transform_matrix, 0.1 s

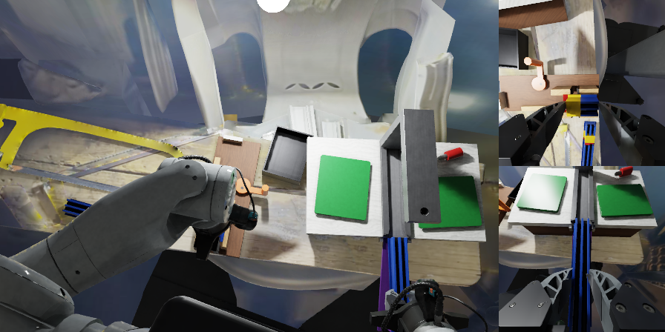R 212 -215 97, 46 15 -88, 32 -95 0, 26. L 217 134 85, 0 -6 -100, -99 -16 1, 51. Camera 88 22 992, 27 10 -96, 35 -94 0
right matrix: 0.831 0.317 0.456 0.212 0.279 -0.948 0.152 -0.215 0.481 0.001 -0.877 0.097; gripper: 0.026
left matrix: 0.157 -0.988 -0.004 0.217 -0.986 -0.156 -0.059 0.134 0.058 0.014 -0.998 0.085; gripper: 0.051

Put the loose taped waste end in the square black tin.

right matrix: 0.832 0.315 0.458 0.218 0.275 -0.949 0.153 -0.213 0.483 -0.001 -0.876 0.097; gripper: 0.000
left matrix: 0.157 -0.987 0.023 0.248 -0.983 -0.159 -0.092 0.137 0.095 -0.008 -0.995 0.093; gripper: 0.010
